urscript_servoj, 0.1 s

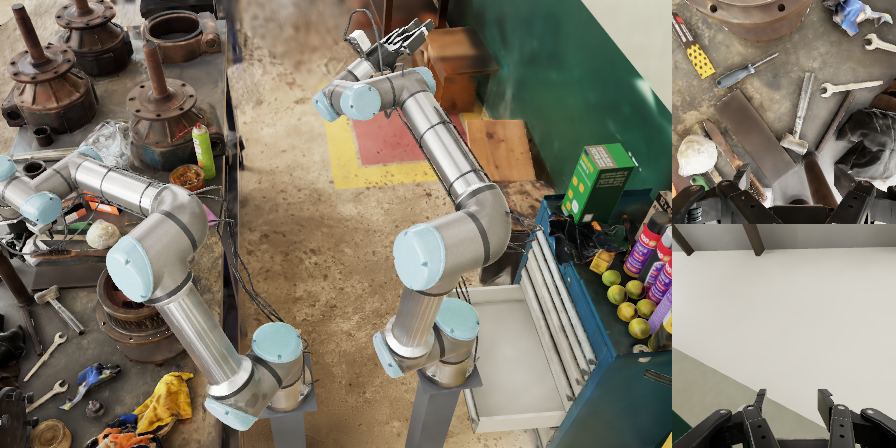R joints 105 -97 84 -50 155 -88, 485 -206 1403, 42 -83 37, -87 -25 43, 56. L joints 138 -65 74 -106 -90 -2, 372 826 906, 9 8 -99, -77 64 -1, 88. Camera -790 202 2138, 67 -10 -73, -15 -99 0
servoj([1.8308, -1.6939, 1.4664, -0.8674, 2.7043, -1.5273]) # right
rq_move(92) # right
servoj([2.4048, -1.1274, 1.2907, -1.8519, -1.5793, -0.0355]) # left
rq_move(0) # left

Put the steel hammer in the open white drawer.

rq_move(91) # right
servoj([2.4301, -1.0161, 1.4258, -2.1286, -1.5982, 0.1192]) # left
